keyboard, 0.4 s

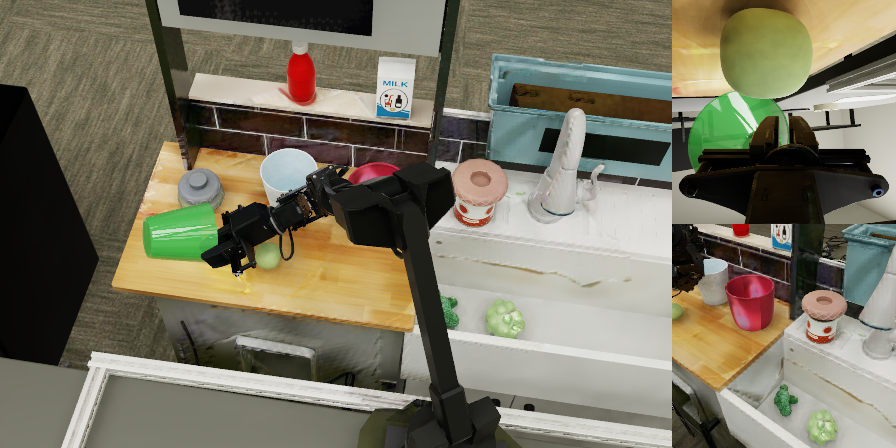R -157 893 585, -87 42 -24, 23 -8 -97, 8. Camera 1091, 0 82 58, 100 0 0

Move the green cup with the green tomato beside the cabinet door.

> d1 r16 i13 q14 l24 x8
